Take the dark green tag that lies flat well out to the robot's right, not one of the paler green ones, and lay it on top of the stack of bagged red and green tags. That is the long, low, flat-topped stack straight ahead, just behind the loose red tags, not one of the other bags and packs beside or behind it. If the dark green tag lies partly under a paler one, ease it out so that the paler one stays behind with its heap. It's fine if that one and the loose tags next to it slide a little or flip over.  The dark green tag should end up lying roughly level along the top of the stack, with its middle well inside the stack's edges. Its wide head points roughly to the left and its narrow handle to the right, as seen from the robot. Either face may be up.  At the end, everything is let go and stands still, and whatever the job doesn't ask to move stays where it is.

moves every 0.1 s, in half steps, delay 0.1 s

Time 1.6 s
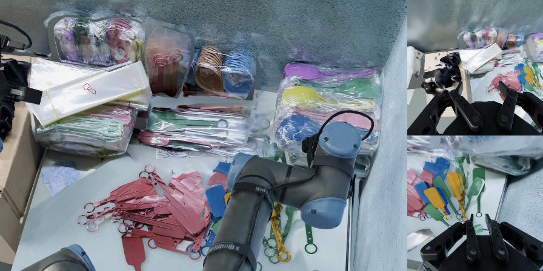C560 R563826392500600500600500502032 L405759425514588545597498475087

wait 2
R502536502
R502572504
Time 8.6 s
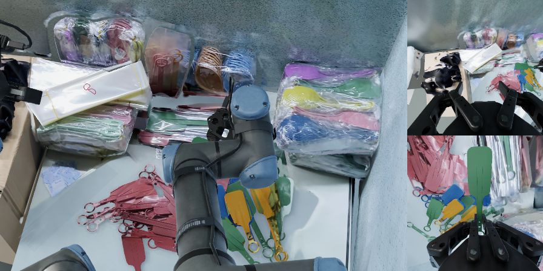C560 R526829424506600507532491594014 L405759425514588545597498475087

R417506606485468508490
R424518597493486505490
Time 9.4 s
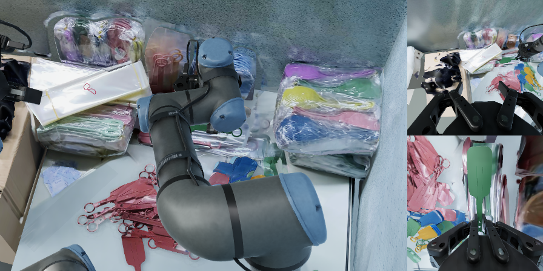C560 R506838451500600500514500599014 L405759425514588545597498475087

R494518503
R498508498
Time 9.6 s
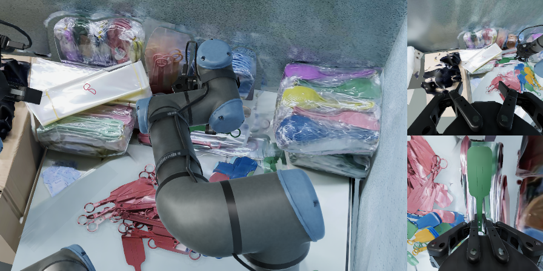C560 R505839452500600500514500599014 L405759425514588545597498475087

R498506498
hold
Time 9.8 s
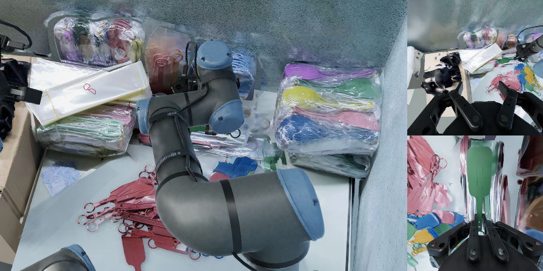C560 R505840452500600500514500599014 L405759425514588545597498475087

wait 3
R498504502
R499508504
R499506504500500500527
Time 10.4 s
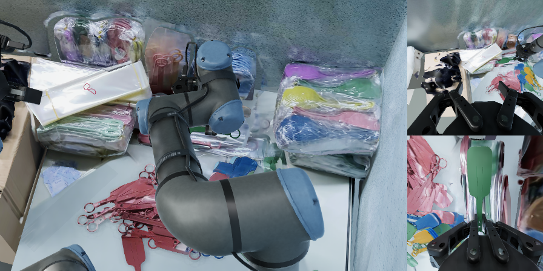C560 R505841452500600500514500599014 L405759425514588545597498475087

R500502502500500500527
R500496500500500500527
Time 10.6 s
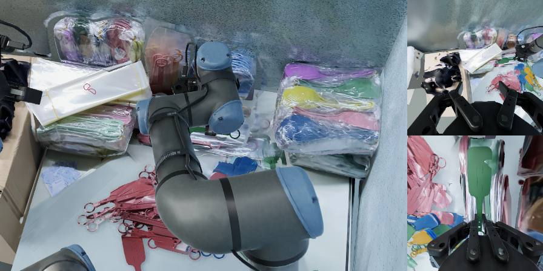C560 R505841452500600500514500599019 L405759425514588545597498475087

R500494500500500500516
R500472500
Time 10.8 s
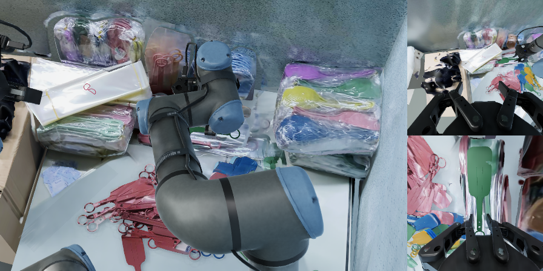C560 R505841452500600500514500599039 L405759425514588545597498475087

R500450502
R500420502
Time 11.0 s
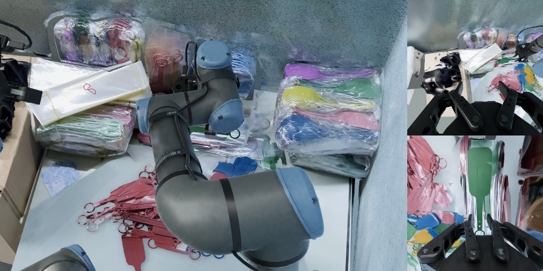C560 R505839452500600500514501599040 L405759425514588545597498475087

R500410502
R500410500
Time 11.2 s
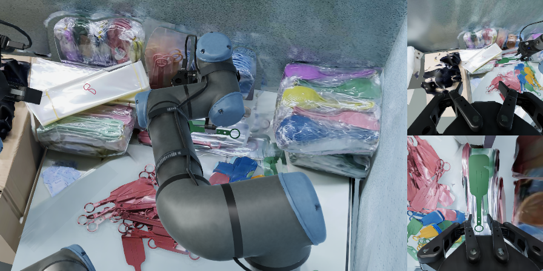C560 R505832452500600500514500599040 L405759425514588545597498475087

R500422500
R500452500
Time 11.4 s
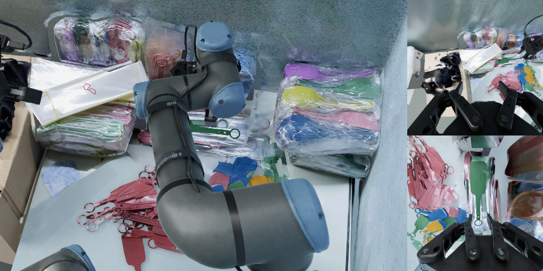C560 R505824452500600500514500599040 L405759425514588545597498475087

R500478502
R500496500
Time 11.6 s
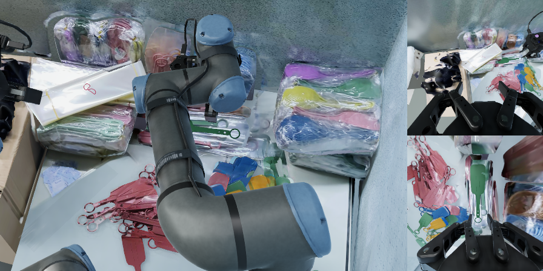C560 R505821452500600500514500599040 L405759425514588545597498475087

R500496500
hold
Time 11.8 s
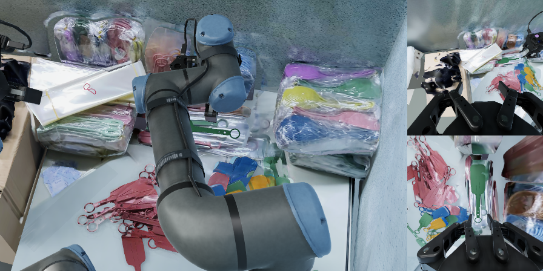C560 R505821452500600500514500599040 L405759425514588545597498475087

hold
hold
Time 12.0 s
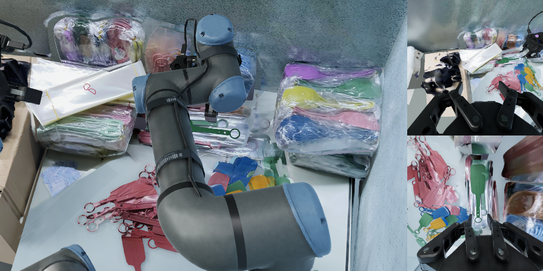C560 R505820452500600500514500599040 L405759425514588545597498475087

hold
hold
